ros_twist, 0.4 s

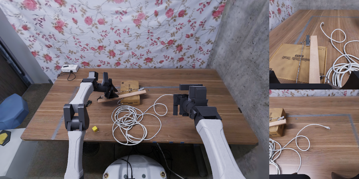R 337 -249 237, 76 1 -65, 2 -100 0, 73. L 568 132 108, 24 -89 -39, -97 -23 -6, 47. Camera -100 -29 837, 70 3 -71, 3 -100 -2

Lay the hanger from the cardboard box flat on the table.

right_twist: {linear: {x: 0.000, y: 0.000, z: 0.000}, angular: {x: 0.00, y: 0.00, z: 0.00}}
right_gripper: {position: 0.073}
left_twist: {linear: {x: -0.001, y: 0.002, z: -0.015}, angular: {x: 0.01, y: 0.02, z: 0.02}}
left_gripper: {position: 0.048}
